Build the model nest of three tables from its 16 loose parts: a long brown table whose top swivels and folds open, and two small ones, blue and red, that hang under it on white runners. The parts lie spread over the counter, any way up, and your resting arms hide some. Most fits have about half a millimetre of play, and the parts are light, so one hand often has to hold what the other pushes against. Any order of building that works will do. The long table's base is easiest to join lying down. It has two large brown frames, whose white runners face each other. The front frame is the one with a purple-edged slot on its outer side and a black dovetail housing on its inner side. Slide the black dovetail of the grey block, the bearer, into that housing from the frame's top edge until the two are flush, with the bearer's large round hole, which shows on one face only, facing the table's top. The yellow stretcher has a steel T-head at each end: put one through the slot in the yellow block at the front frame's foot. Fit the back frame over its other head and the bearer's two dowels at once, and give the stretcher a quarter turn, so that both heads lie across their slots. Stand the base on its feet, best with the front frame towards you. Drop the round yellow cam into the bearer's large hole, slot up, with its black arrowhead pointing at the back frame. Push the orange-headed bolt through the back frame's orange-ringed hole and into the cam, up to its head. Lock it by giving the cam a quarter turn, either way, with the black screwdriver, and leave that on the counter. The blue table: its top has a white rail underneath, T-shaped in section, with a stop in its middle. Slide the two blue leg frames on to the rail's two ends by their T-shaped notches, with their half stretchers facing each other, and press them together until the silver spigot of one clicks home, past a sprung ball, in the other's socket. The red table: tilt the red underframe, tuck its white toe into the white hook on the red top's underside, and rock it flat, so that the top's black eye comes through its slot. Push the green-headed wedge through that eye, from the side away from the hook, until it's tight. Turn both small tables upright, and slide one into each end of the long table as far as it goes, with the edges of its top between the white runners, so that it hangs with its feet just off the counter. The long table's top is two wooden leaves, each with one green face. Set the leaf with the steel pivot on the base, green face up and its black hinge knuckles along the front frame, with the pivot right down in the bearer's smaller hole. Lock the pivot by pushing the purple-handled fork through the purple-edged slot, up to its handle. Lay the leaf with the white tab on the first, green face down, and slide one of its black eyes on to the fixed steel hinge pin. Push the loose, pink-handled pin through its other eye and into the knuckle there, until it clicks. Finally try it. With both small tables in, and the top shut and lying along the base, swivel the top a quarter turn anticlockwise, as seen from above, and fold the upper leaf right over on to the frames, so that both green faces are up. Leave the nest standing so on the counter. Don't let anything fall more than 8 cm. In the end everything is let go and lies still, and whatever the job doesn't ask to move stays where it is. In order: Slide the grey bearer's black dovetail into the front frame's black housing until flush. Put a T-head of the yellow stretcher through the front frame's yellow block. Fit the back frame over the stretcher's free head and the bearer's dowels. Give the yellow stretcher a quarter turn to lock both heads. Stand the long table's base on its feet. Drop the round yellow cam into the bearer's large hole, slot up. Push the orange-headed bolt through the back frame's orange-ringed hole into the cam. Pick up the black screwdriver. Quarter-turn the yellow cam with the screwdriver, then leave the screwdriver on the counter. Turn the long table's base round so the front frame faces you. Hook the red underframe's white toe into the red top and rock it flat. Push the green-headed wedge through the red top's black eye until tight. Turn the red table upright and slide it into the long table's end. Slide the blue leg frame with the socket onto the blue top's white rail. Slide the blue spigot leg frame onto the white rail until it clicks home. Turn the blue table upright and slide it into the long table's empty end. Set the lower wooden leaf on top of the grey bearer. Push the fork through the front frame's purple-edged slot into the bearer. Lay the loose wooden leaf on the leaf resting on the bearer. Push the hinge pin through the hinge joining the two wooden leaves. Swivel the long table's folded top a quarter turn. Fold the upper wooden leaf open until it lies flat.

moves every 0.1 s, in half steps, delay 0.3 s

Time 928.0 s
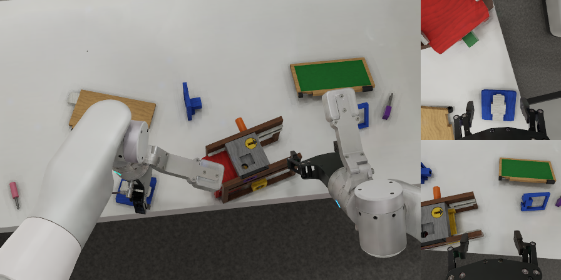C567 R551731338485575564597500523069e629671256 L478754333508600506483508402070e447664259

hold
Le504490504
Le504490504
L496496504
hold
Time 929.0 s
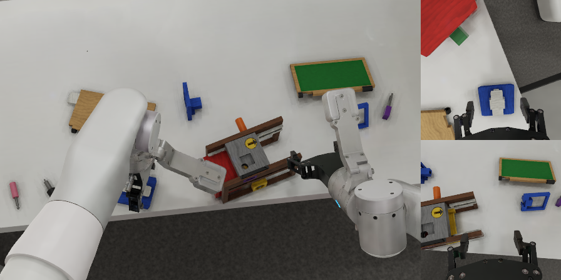C567 R551731338485575564597500523069e629671256 L477755333499600501475500403070e455662262

hold
L498514500
L496526500498498498500
L497532494
L498522496
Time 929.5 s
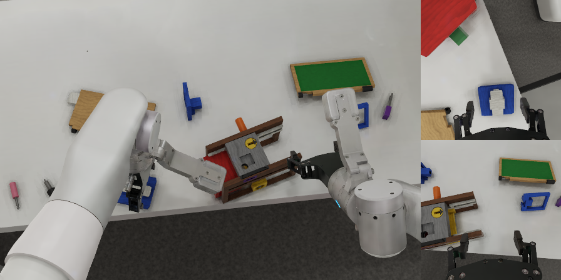C567 R551731338485575564597500523069e629671256 L476755333499600501475501403070e455662263

L500516496
L498516498
L498520496
L498518496
L500516496
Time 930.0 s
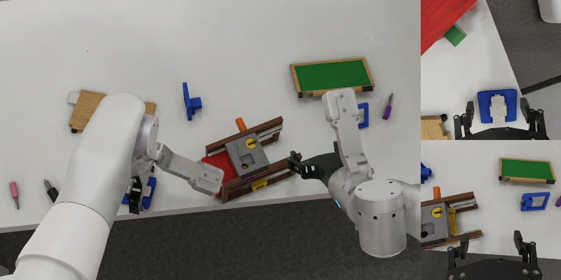C567 R551731338485575564597500523069e629671256 L476760333500600500476500403070e459664263

L500514498
L498510496500500500460
L498506496500500500460
L496504498498500502460e504492504
L496504498498500502460e506492504
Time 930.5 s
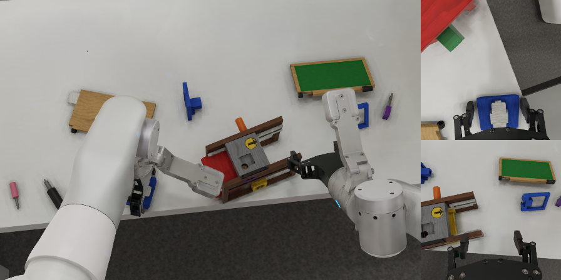C567 R551731338485575564597500523069e629671256 L476763333501600500476500403066e461666263

L494504498500502502460
L496504496
L496504496
L496504496
L496504496
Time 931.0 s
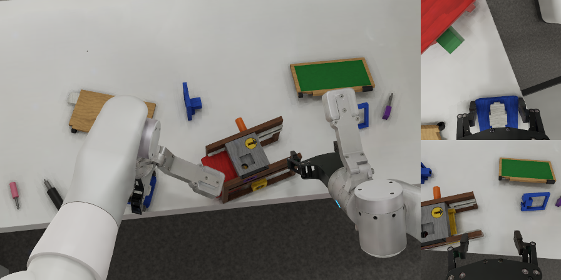C567 R551731338485575564597500523069e629671256 L476763333500600500476500403061e462665263

L496504496
L496504498
L496504498
L496504496
L496504496
L498504496
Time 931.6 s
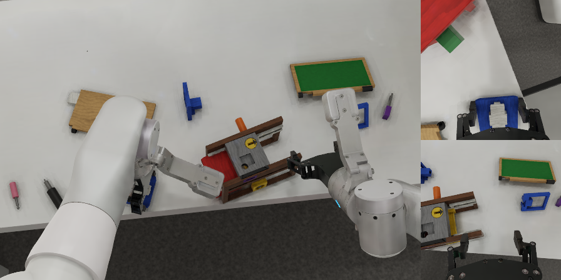C567 R551731338485575564597500523069e629671256 L476763333501600500476500403061e461665263

L498504496
L496504496
L500488494500510502490
L503472490500520502490
L504474496500528500490
L504488500500534500490
L506498498502534500490
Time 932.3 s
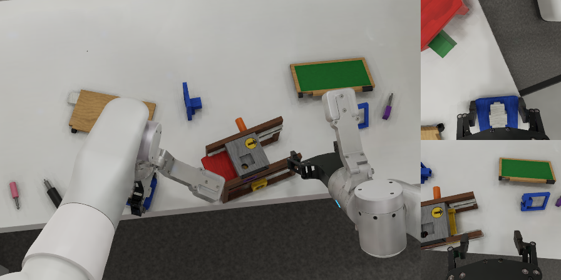C567 R551731338485575564597500523069e629671256 L477762332500600500471500404061e460664263

L510498501502534500490
L506498500500534500490
L508496501502534500490
L510496501502534500490
L508496501502534500490e503484506
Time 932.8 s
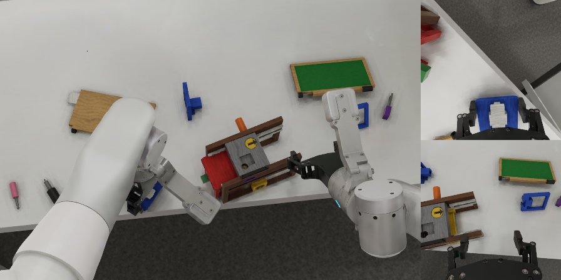C567 R551731338485575564597500523069e629671256 L478760331500600500443500418061e457662263

L506498500502534502490e505484506
L506496500502534502490
L508496501500520500490
L504496502
L502496504
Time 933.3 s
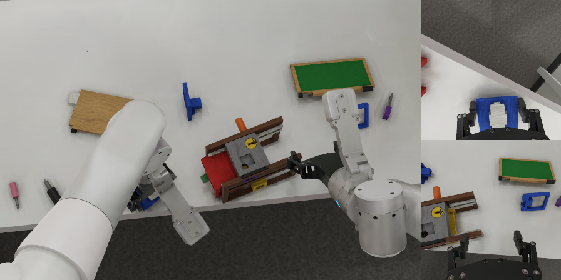C567 R551731338485575564597500523069e629671256 L480760330500600501421501439061e458659264

hold
hold
hold
L500504502
L500510502
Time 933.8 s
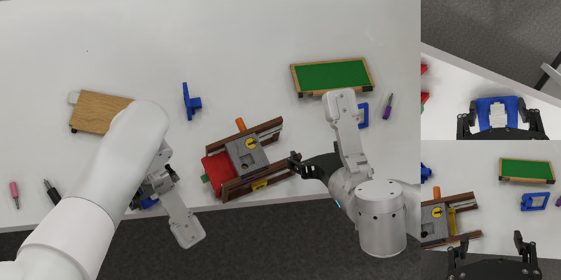C567 R551731338485575564597500523069e629671256 L481760330500600501417501444061e458659264

L500516498
L502516498
L500514498
L502512498
L500508498
L500504498
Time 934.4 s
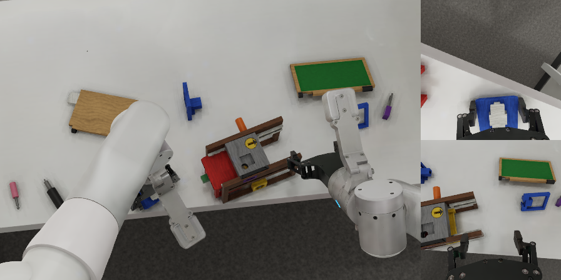C567 R551731338485575564597500523069e629671256 L481762331500600501417501444061e460660265

hold
hold
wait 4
L500502498500500500514
L500502498500500500510
L500502498500500500509
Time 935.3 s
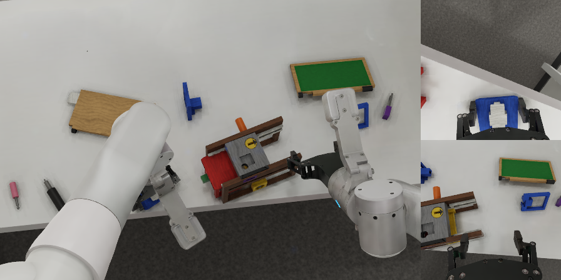C567 R551731338485575564597500523069e629671256 L481763331500600501417500444061e461661264

hold
hold
hold
hold
L500492500
